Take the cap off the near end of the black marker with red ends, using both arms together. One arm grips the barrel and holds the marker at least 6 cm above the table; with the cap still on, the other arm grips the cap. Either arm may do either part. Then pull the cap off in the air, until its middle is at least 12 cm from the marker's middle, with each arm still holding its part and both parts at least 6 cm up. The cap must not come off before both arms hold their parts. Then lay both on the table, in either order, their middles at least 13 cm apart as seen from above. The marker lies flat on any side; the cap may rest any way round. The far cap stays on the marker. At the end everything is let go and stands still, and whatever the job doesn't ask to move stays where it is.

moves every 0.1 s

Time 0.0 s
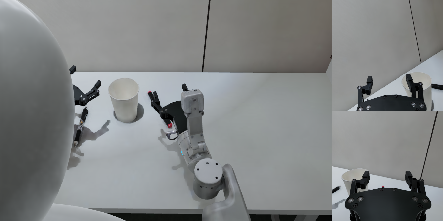C549 R502673414470493595405505470071e539686274 L448668422549488586586523454071e377684295

R498506505494499498500 L506502495496502499500
R495512511488499496500 L511505489492504497500
R492513516483498494491 L517506482489506496491
R490517519479497493491 L520508479486508495491
R490516522478496492488 L522507478485508495488
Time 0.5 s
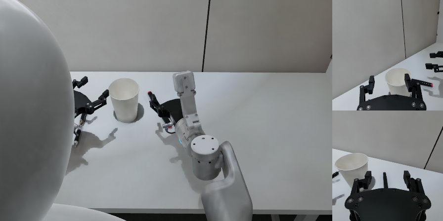C549 R499683421468524591406504466062e540683285 L455672415557501582582507443063e377685293

R489518522478497492492 L521507478486508495493
R490517523478497491490 L523507477486508494491
R488518522478497492493 L522508478485508494494
R490517523478497492490 L522507478485508494491
R489519522477497492493 L521507479486508495493
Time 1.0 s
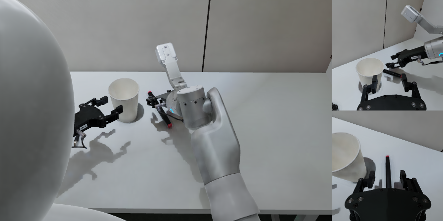C549 R495695431471565571408502460048e537674311 L467677403569516570572482433050e379686292

R491515521480497493491 L519506481487507496492
R492512518483497494494 L516505484489506496495
R496510513488499495495 L512501489493504497500
R497506510492499496500 L508501492495503498500
R498504504496499498500 L504500496497501499500
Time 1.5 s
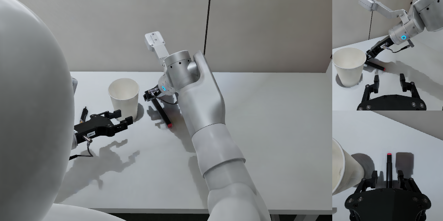C549 R492701437474581552410500456040e532660328 L474680397576523561565468431044e382687292

hold
hold
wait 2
R499509503500501500494
R499515506500501500494
R499516505
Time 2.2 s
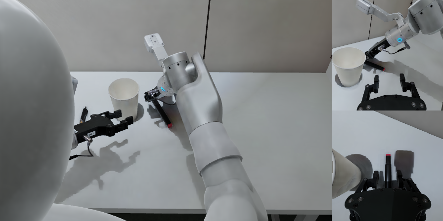C549 R492705439475582552410500457035e530659329 L474679397576523561565468431044e383687292

R500512505
R498506504
R498505502500500500494
R499506501500500500494
R499507501500500500495
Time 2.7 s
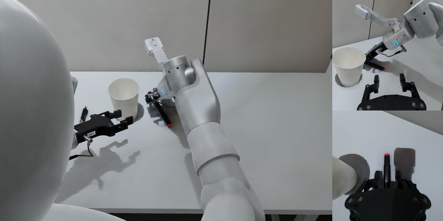C549 R492709440476582552410500457030e529659330 L474679397576523561565468431044e383687292

R499507501
R499507500500500500494
R500506500500500500494
R499504500500500500472e504498500
R499502500500500500475e505497501
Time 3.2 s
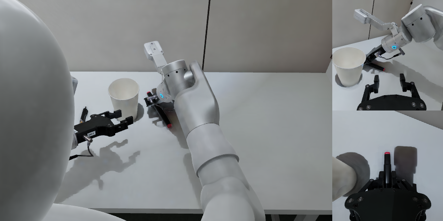C549 R491711440475582552410500457015e529659330 L474679397576523561565468431044e383687292

R502499501501500499485
R502499501500500500485
R500499500500500500485
hold
hold
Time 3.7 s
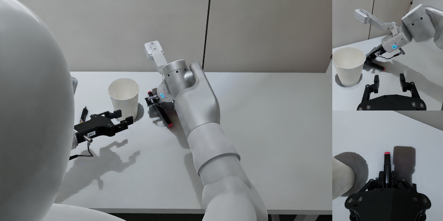C549 R491711440476582552410501457015e530659330 L474679397576523561565468431044e383687292

hold
hold
R500491499502503504490
R500482498503505509490
R501479494505508513490
R503479491507510516490
